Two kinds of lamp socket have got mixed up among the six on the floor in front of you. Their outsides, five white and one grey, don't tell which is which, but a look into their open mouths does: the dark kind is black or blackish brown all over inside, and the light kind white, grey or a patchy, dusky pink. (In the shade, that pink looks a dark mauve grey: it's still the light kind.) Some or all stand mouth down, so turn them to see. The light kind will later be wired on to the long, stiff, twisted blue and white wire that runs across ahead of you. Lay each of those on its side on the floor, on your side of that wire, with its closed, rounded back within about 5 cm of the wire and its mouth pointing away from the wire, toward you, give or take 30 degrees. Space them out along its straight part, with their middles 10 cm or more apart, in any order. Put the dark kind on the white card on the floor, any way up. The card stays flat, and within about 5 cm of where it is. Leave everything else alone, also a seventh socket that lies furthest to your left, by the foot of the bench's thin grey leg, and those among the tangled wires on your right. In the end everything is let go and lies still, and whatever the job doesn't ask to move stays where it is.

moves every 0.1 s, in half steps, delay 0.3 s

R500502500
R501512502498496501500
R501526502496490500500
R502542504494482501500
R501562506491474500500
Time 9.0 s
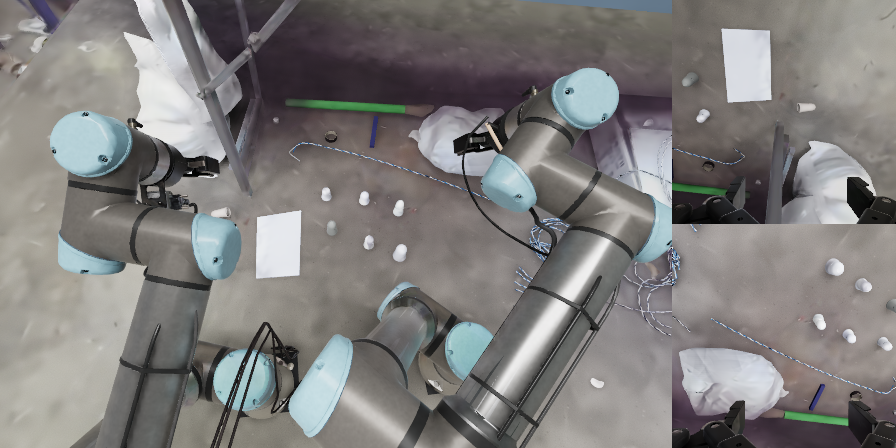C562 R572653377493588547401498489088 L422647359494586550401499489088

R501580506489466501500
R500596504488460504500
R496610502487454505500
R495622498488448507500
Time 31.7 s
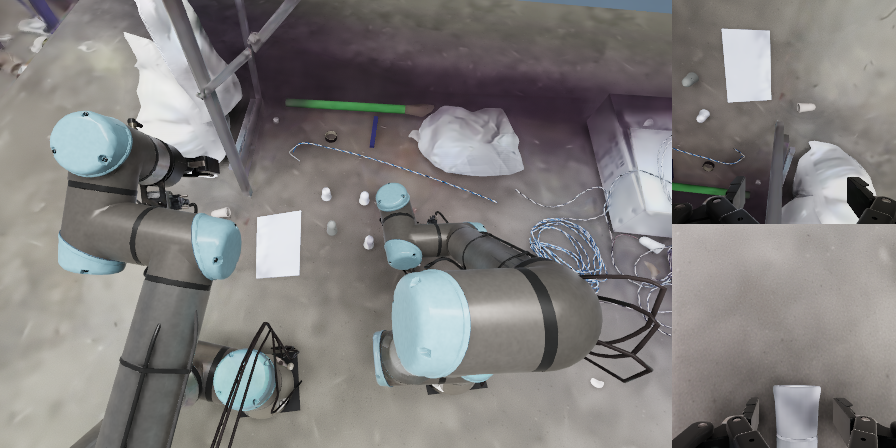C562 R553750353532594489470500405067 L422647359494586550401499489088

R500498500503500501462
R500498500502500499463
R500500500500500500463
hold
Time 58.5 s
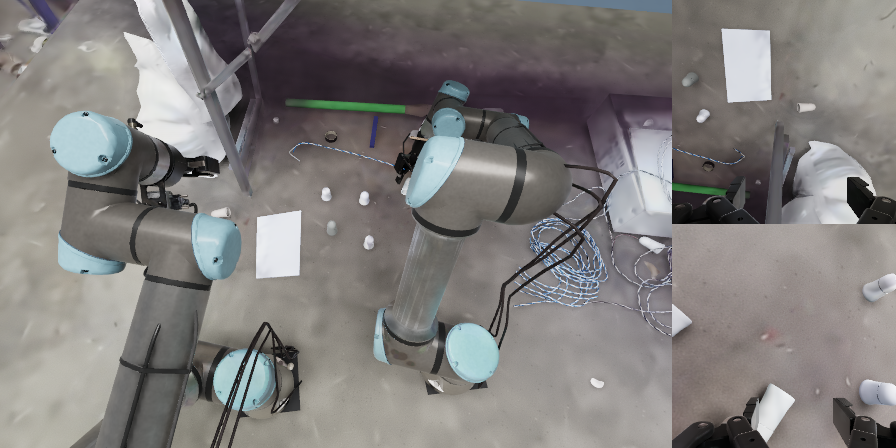C562 R550738414469591473411462474066 L422647359494586550401499489088

R487478480545458528500
R487478480544460527500
R487478480544460527500
R488480481544460527500
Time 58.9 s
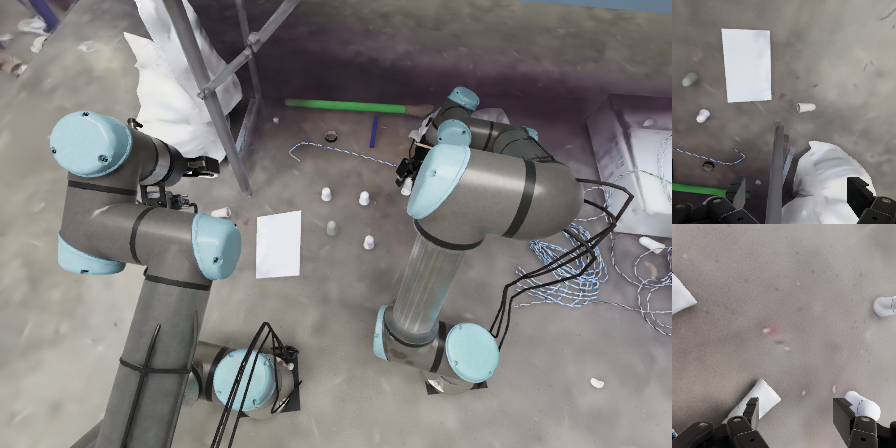C562 R548736412462591483422459452066 L422647359494586550401499489088

R488482481544460527500
R491484487538464525500
R493488488534468521500
R496492493524478515500
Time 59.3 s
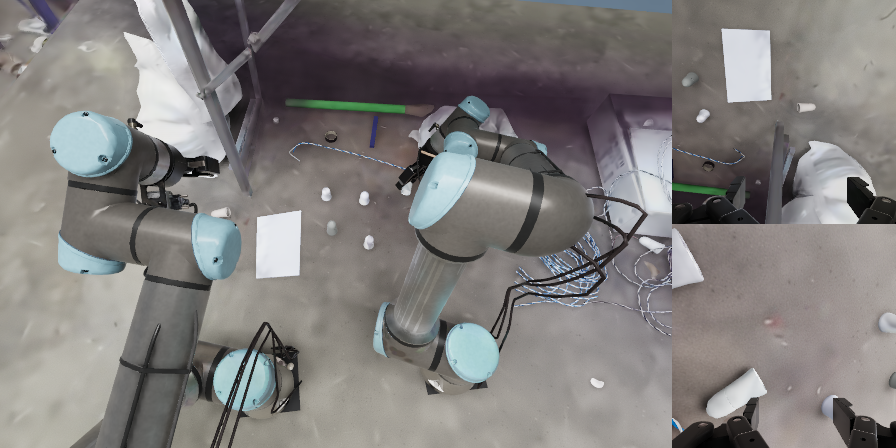C562 R546733410454588492437461433066 L422647359494586550401499489088

R498494496515486510500
R499496498507494505500
hold
R498500492504498503500
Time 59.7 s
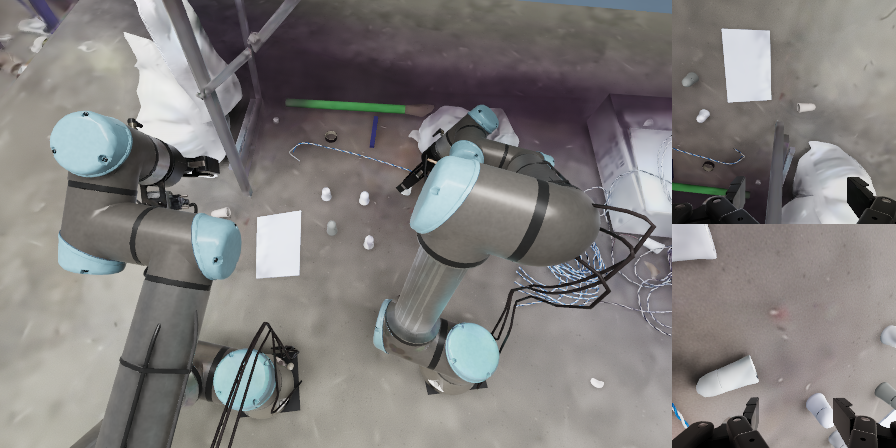C562 R545732408447585497449466421066 L422647359494586550401499489088

R490500476507492505500
R476502451512484510500
R461504423519474515500
R447506397525466521500
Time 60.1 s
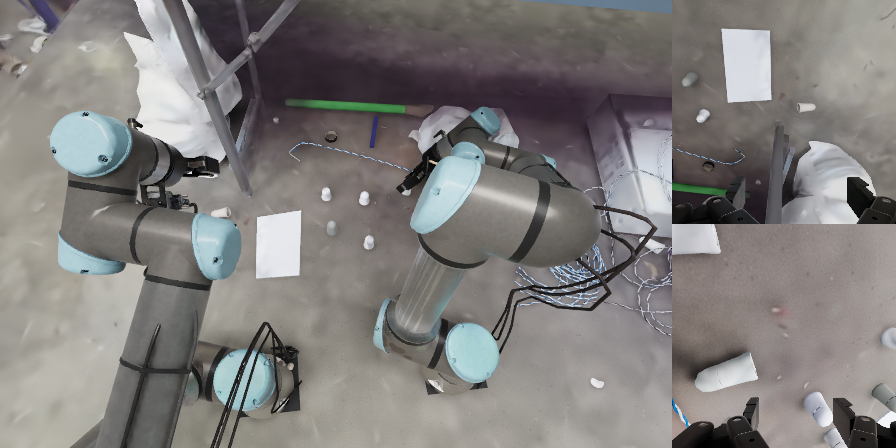C562 R545732408446584498451466420066 L422647359494586550401499489088

R433508373532460526500
R421510359538456530500
R413512349544456531500
R409512349546458532500
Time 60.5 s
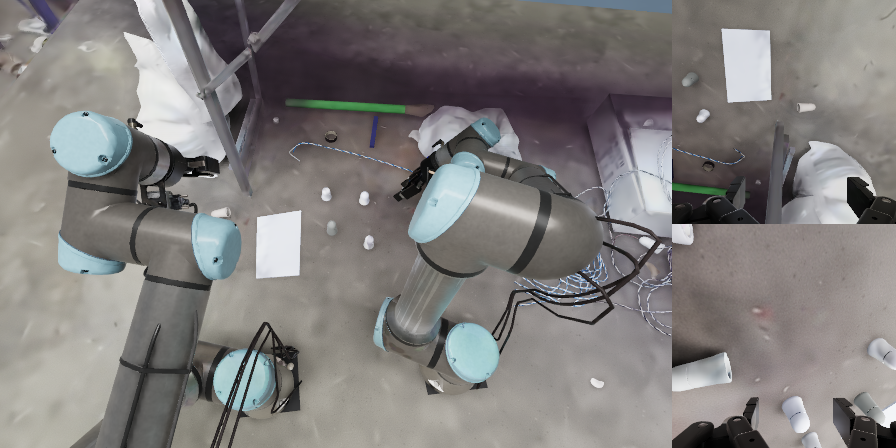C562 R540732398441580498463470412066 L422647359494586550401499489088

R410514355548462531500
R416514370546466528500
R428512393539472522500
R444510421529480516500
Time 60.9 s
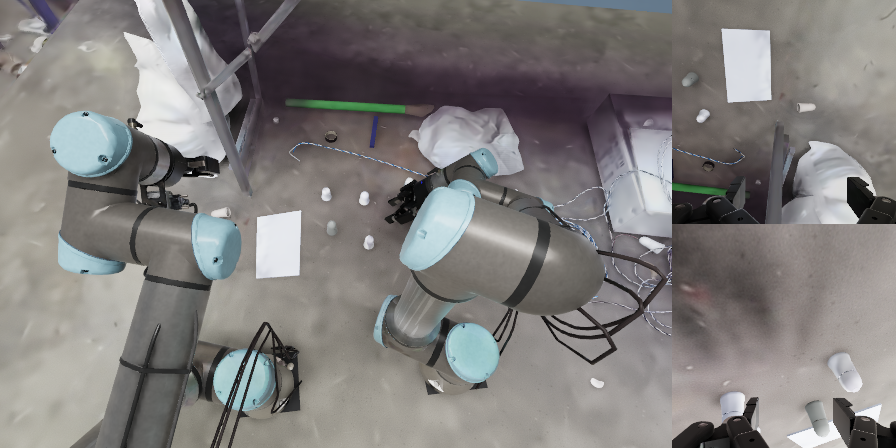C562 R530734380431572500483483403066 L422647359494586550401499489088

R464506449519488510500
R480504470512494505500
R490502485506498503500
R496500493
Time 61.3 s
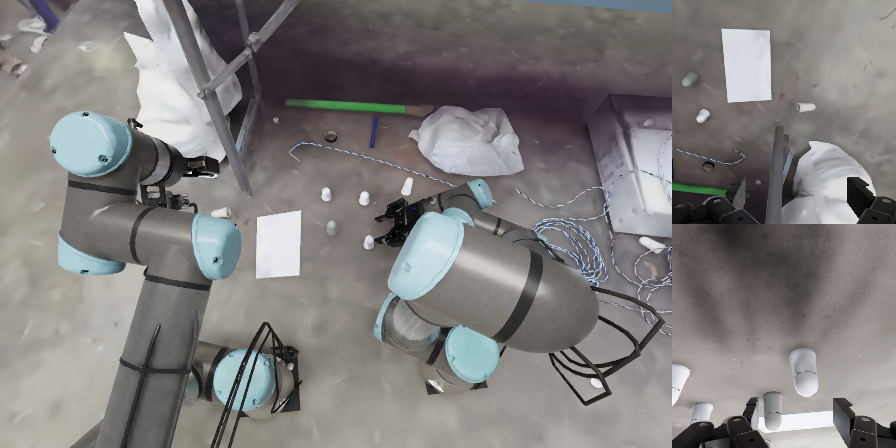C562 R521735368424565502495498400066 L422647359494586550401499489088

hold
hold
hold
hold
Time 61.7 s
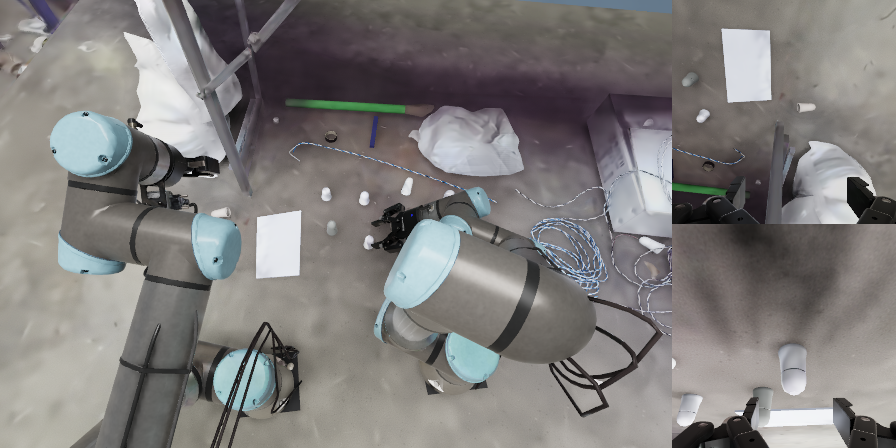C562 R520735366424564503496500400066 L422647359494586550401499489088

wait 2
R496510500
R494518501
R491526500
R488528499
R488528499
R488528499
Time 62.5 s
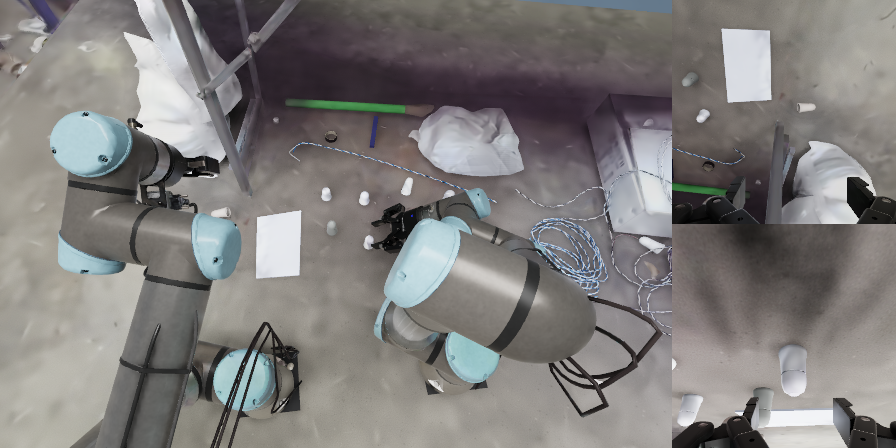C562 R520736366423564504495501400066 L422647359494586550401499489088

R489526501
R491524500
R491522500
R493518499
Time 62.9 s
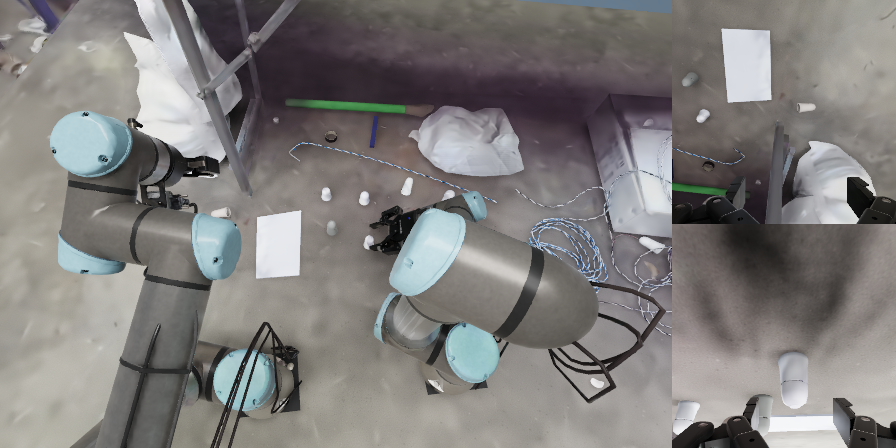C562 R519739366423564504495501400066 L422647359494586550401499489088

R493516499
R493516499
R494514501
R494514501
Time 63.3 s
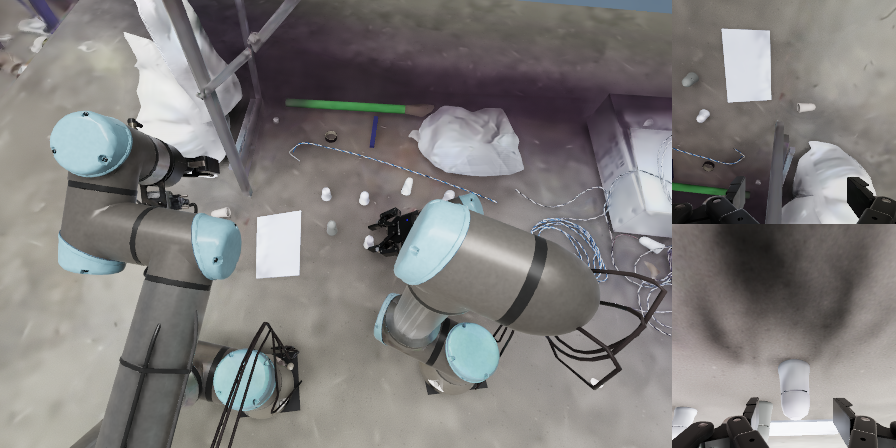C562 R518742367423564504495501400066 L422647359494586550401499489088

R496512500
R496510500
R496510500
R496510500
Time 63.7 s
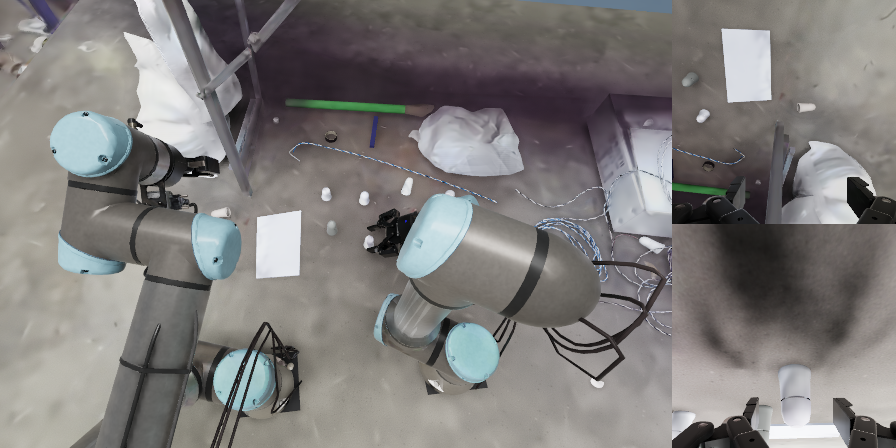C562 R517743367423564504495501400066 L422647359494586550401499489088

R496508500
R496508500
R496508500
R495508498
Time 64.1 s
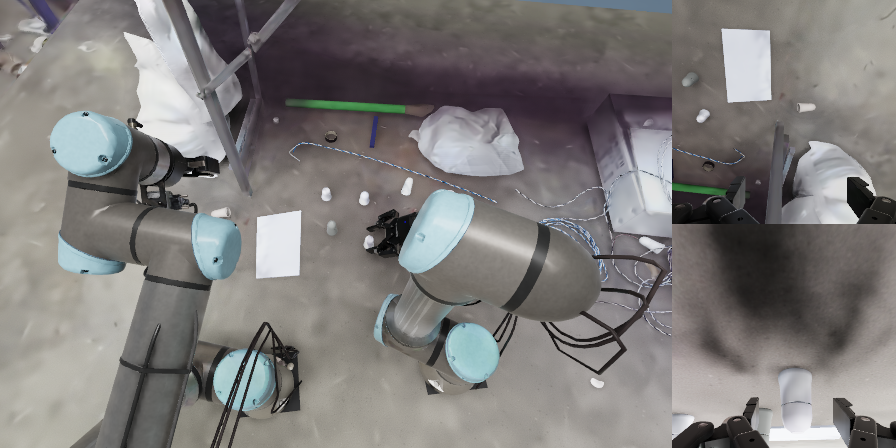C562 R517744367423564504495501400066 L422647359494586550401499489088

R495510498
R495510498
R496510500
R497506499
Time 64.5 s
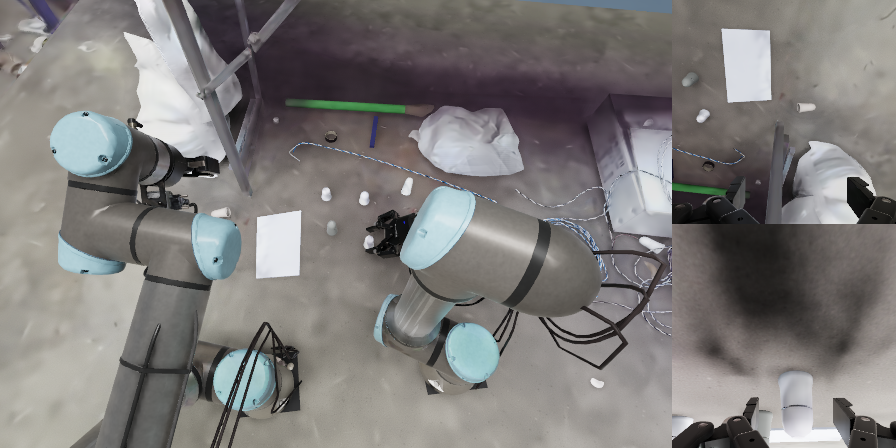C562 R517745367423564504495501400066 L422647359494586550401499489088

R497504499
hold
hold
hold
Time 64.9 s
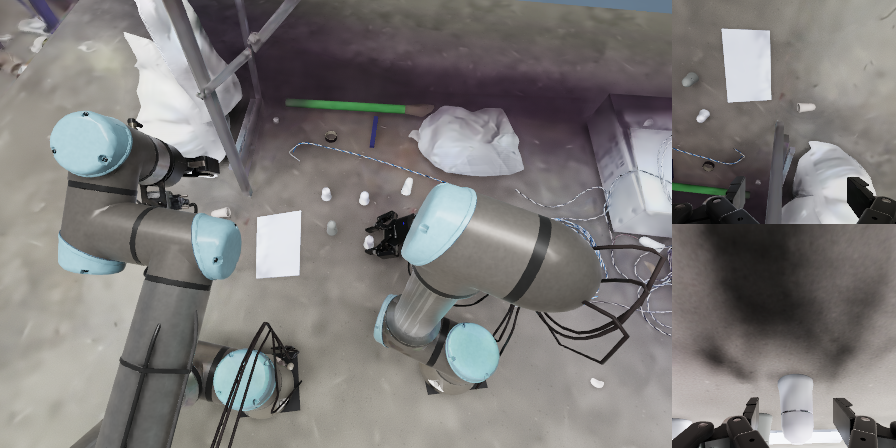C562 R516746367423564504495501400066 L422647359494586550401499489088

R500502500500498500460
R500500500500500500460
R500500500500500500460
hold
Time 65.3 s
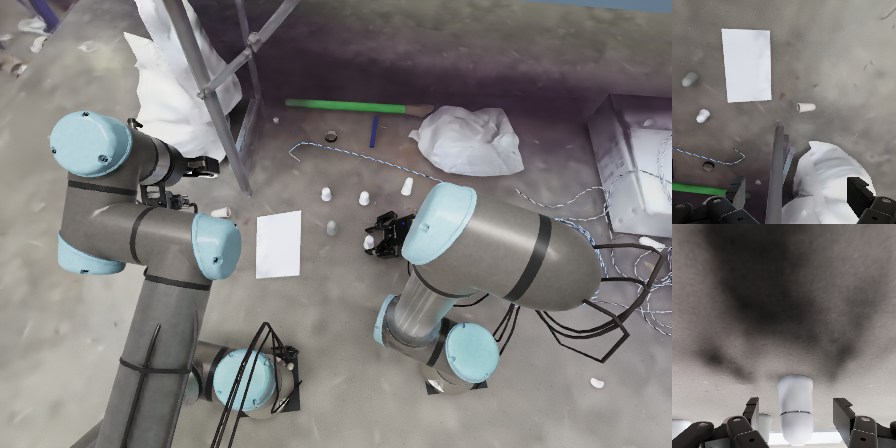C562 R516746367423564504496500400066 L422647359494586550401499489088

R501498502500500500460
R501498502500500500462
R501498502500500500472
R501498502500500500472
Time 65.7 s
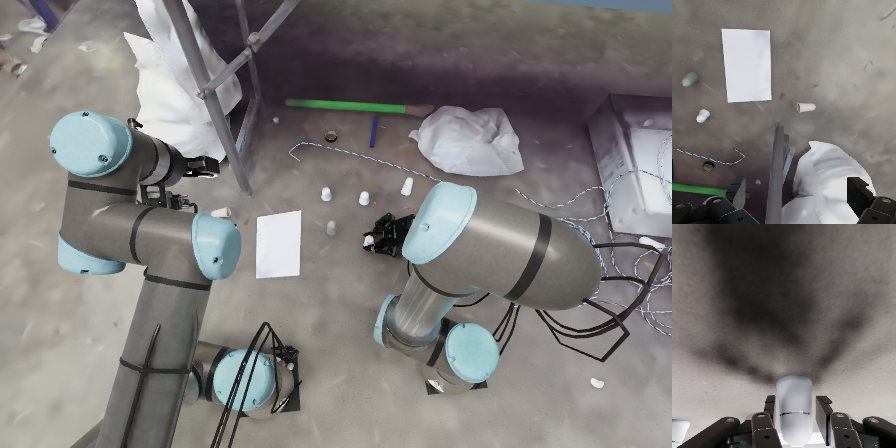C562 R516747366423564503496500400029 L422647359494586550401499489088

R500488500500500500472
R500478500
R500480500
R500484500
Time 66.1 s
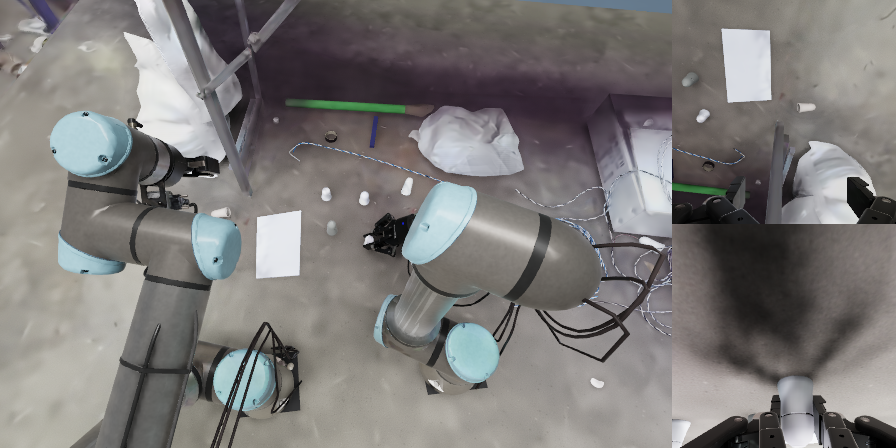C562 R516746367423564503496500400029 L422647359494586550401499489088

R500490500
R500496500
hold
hold
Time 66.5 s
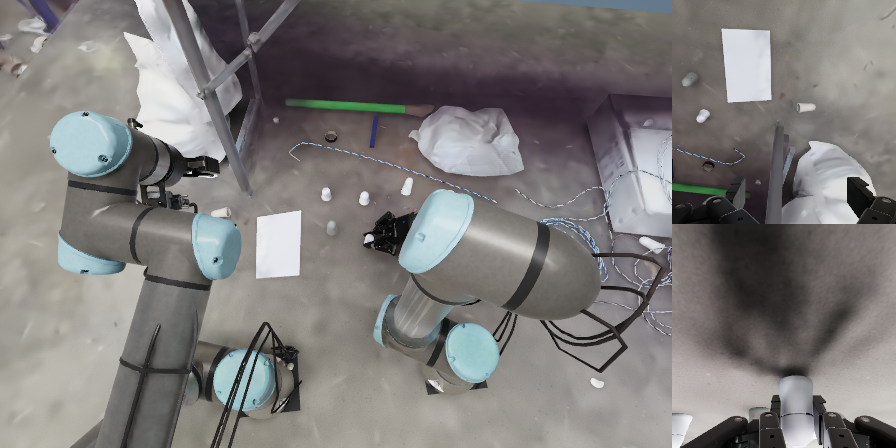C562 R516744367423564503496500400029 L422647359494586550401499489088

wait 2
R500498500500500496490
R500496500498502492490
R502488499495504478490
R503482501491508466490
R503474501487510455490
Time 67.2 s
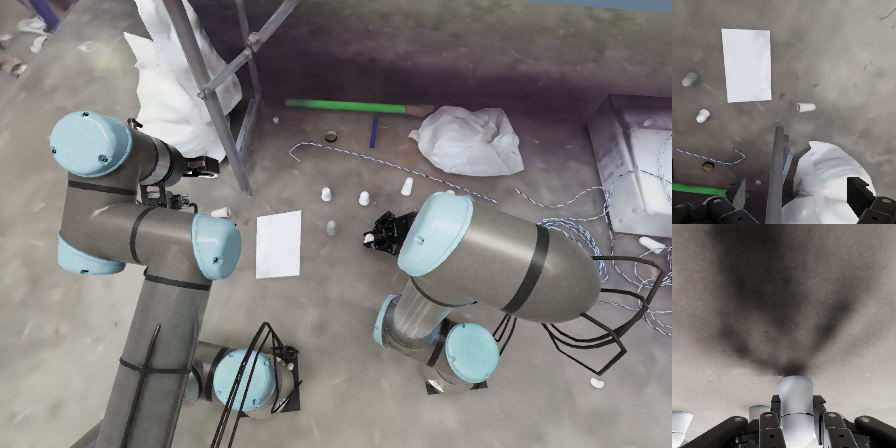C562 R516744367424565503496500400029 L422647359494586550401499489088

R502470504485512447490
R500468504484514440490
R499466507485514438490
R496466509485516438490
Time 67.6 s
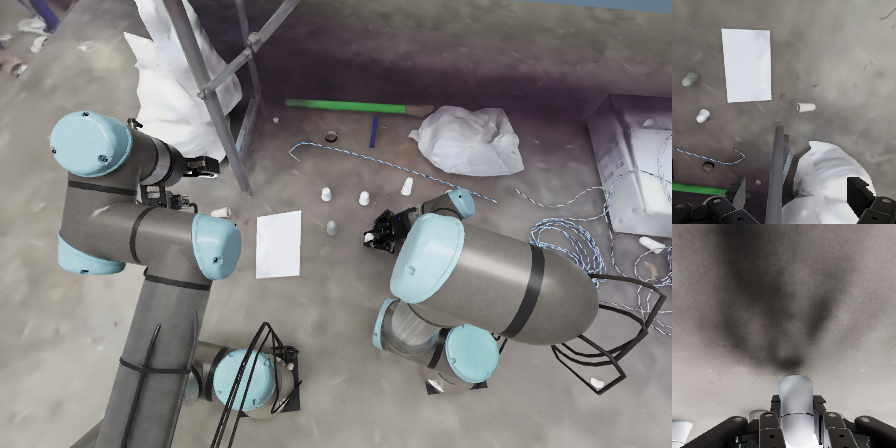C562 R516742366434575502493496400029 L422647359494586550401499489088

R495466512485516438490
R491466514485516438490
R490468515485514438490
R488470515485514438490
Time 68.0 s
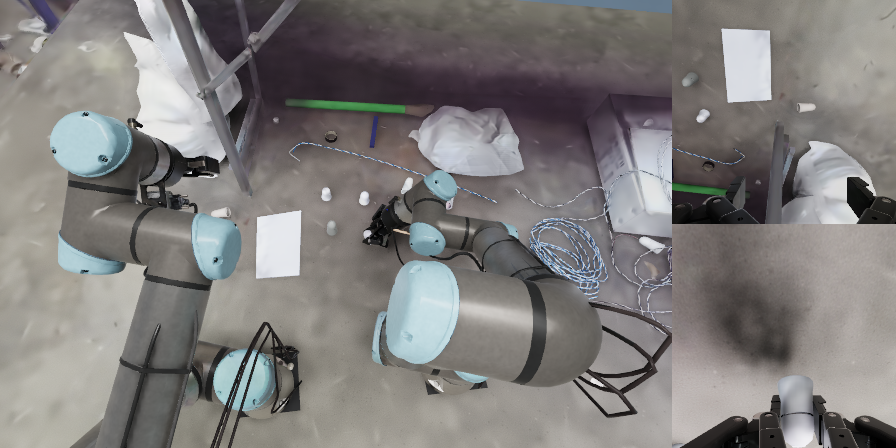C562 R516738367456590499486492401029 L422647359494586550401499489088

R486472516485514438490
R484474517485514438490
R483474518485514438490
R483476518485514438490
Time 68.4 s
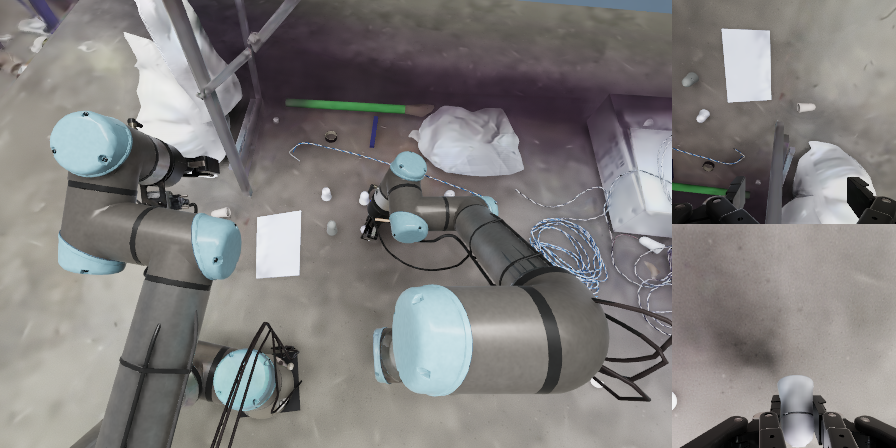C562 R515734369480598495478490403029 L422647359494586550401499489088

R483476518485514438490
R483476518484514436490
R483476518484514436490
R483476518484514436490
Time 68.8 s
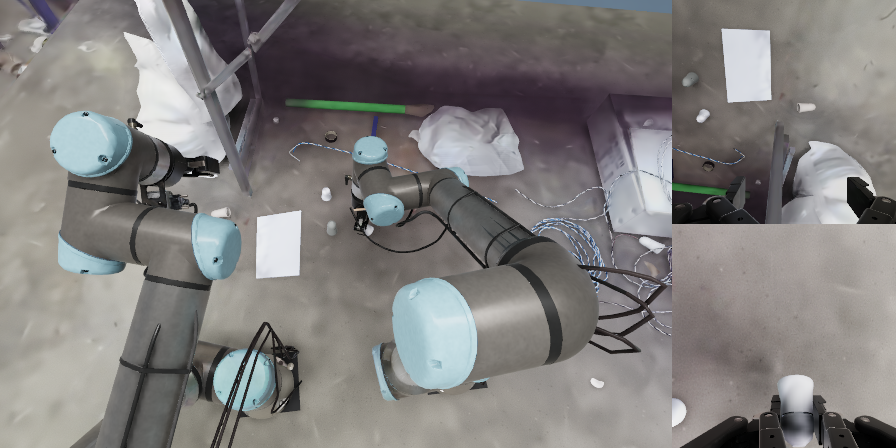C562 R513731371505599489470491405029 L422647359494586550401499489088

R481476519484514436490
R483478518485514438490
R484480517485512438490
R487484514486512444490
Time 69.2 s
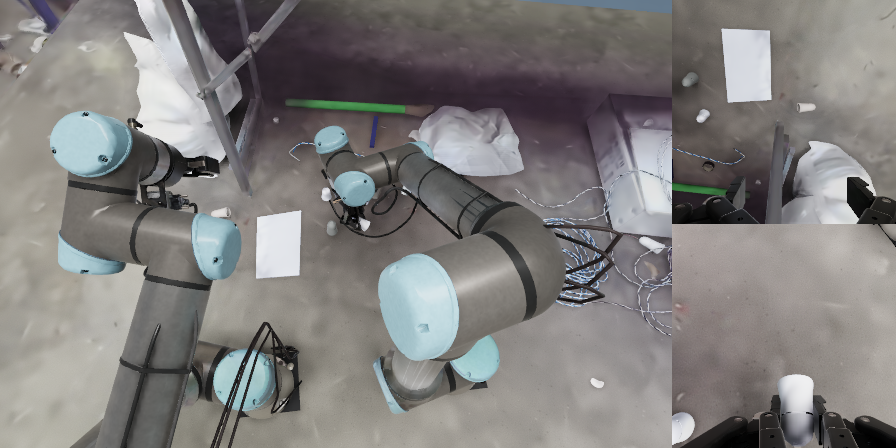C562 R511728373530594481462493408029 L422647359494586550401499489088

R490488510488510452490
R492492506491506466490
R496496505495504478490
R496498502496502488490
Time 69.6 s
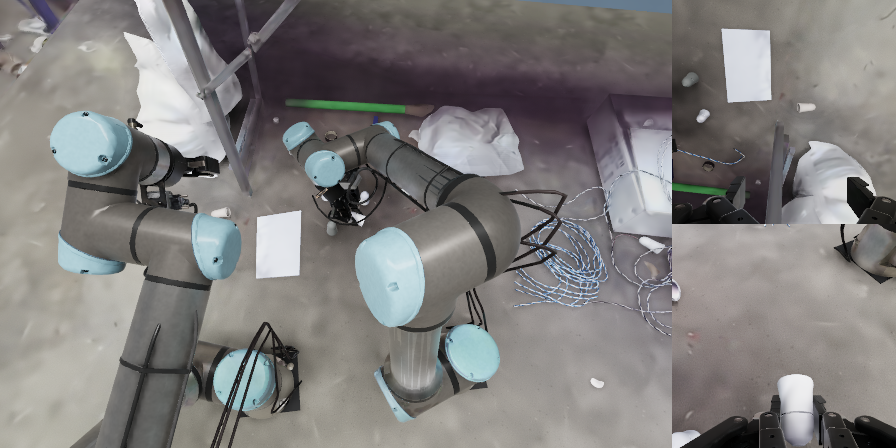C562 R509726375550582473456498410029 L422647359494586550401499489088

R498500501499502494490
hold
hold
hold
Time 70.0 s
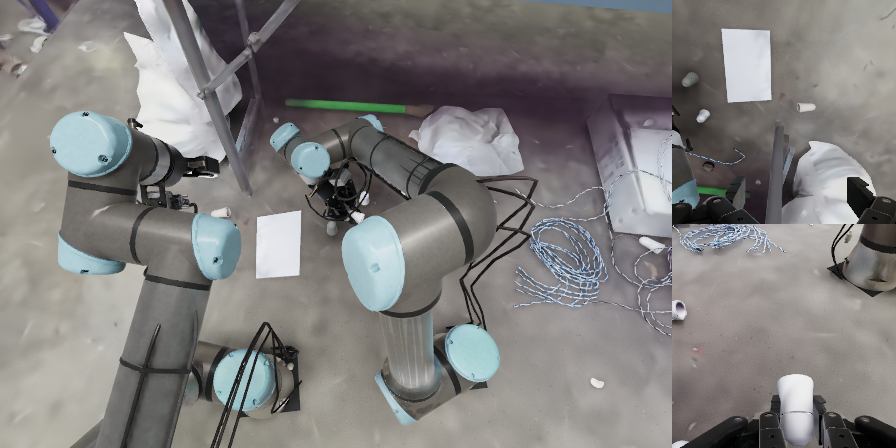C562 R509725375557577470454500411029 L422647359494586550401499489088

hold
hold
hold
hold
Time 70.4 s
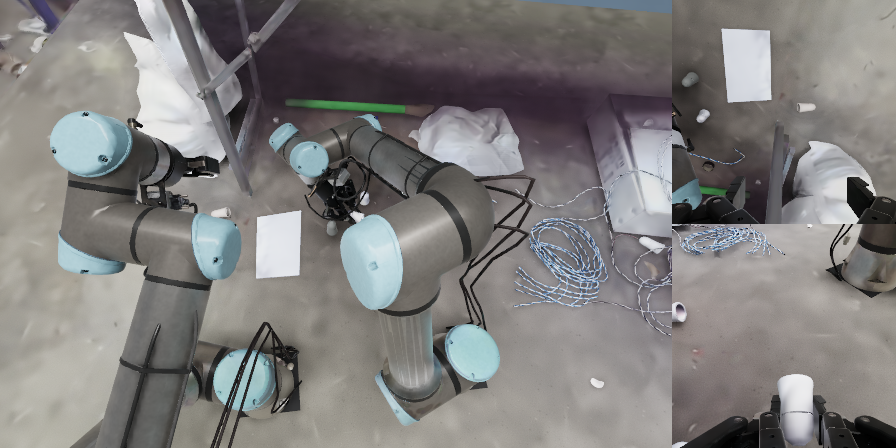C562 R508725375557576470454500411029 L422647359494586550401499489088

R499502507501506502490
R499510528502522504490
R496520561504548507490
R497530601506580508490
R502542641506610508490
R512550677506634506490
R527556705503650505490
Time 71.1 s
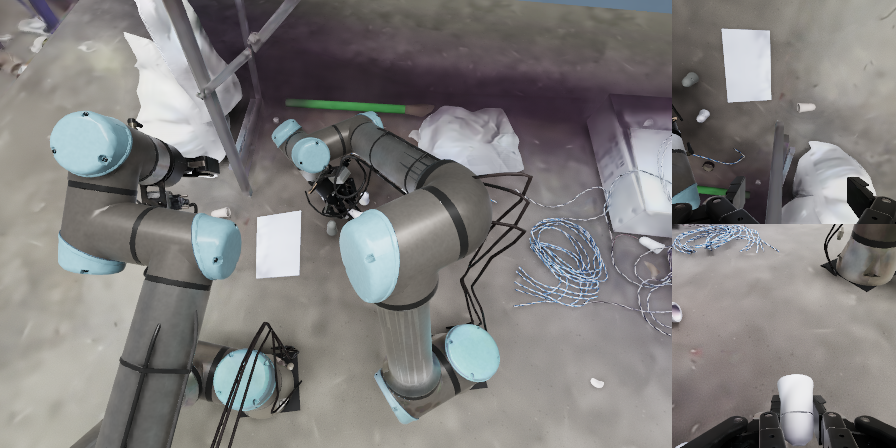C562 R508727380552578465444500417029 L422647359494586550401499489088

R546558723499658503490
R563558725494656501490
R574554712490646498490
R577546683488624499490
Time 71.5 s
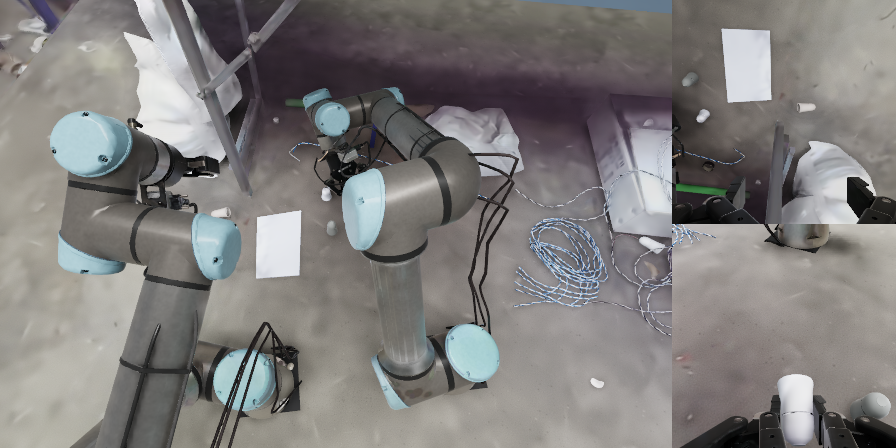C562 R509733401524580445408500460029 L422647359494586550401499489088

R565534640488594499490
R547522593491562500490
R529512555496536500490
R517506527498520501490
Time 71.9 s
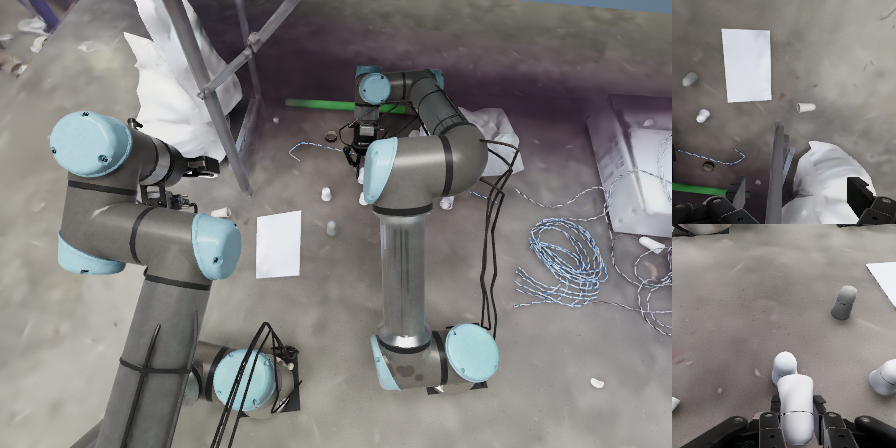C562 R518739425489578438401499517029 L422647359494586550401499489088

R509502513498510501490
R506500506
R505500504
hold
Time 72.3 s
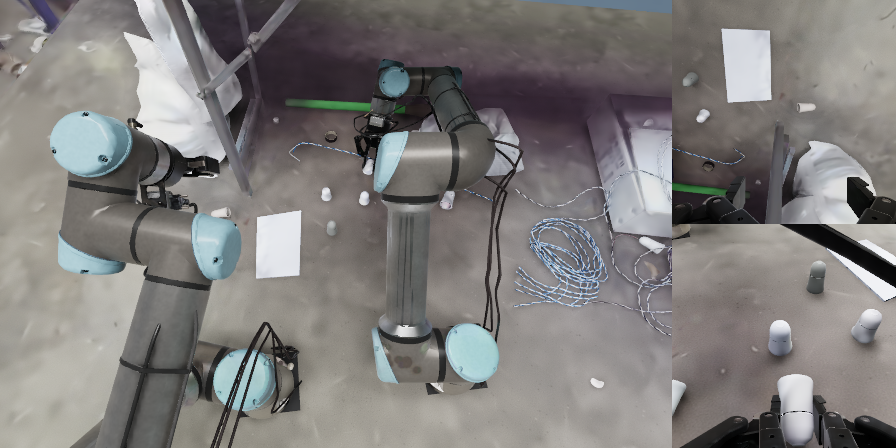C562 R521740431480577439405500531029 L422647359494586550401499489088

hold
hold
hold
hold
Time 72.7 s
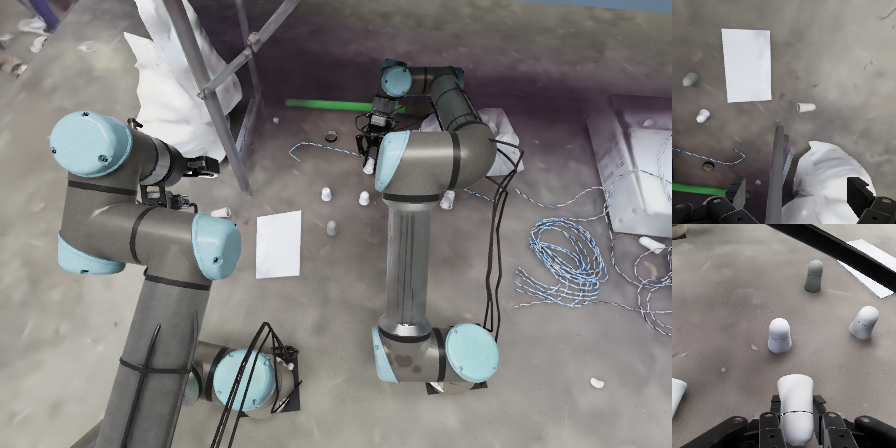C562 R521740432479576439405500533029 L422647359494586550401499489088

R497506499
R497512499
R497516499
R499520498
R498520496
R499520498
R499518498
R499518498
